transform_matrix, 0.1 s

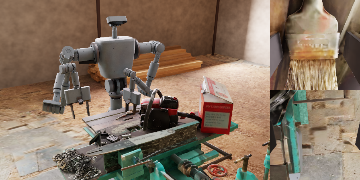R 387 -417 159, 24 2 -97, 1 -100 -2, 88. L 212 25 16, -6 -4 -100, -93 -37 7, 66. Camera 1908 -841 891, -83 44 -34, 47 88 0
right matrix: 0.972 0.008 0.235 0.387 0.003 -1.000 0.019 -0.417 0.235 -0.018 -0.972 0.159; gripper: 0.088
left matrix: 0.370 -0.927 -0.063 0.212 -0.929 -0.368 -0.041 0.025 0.015 0.073 -0.997 0.016; gripper: 0.066

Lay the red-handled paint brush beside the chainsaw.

right matrix: 0.972 0.009 0.237 0.387 0.004 -1.000 0.020 -0.417 0.237 -0.018 -0.971 0.159
left matrix: 0.369 -0.927 -0.063 0.212 -0.929 -0.367 -0.041 0.025 0.015 0.073 -0.997 0.016; gripper: 0.060
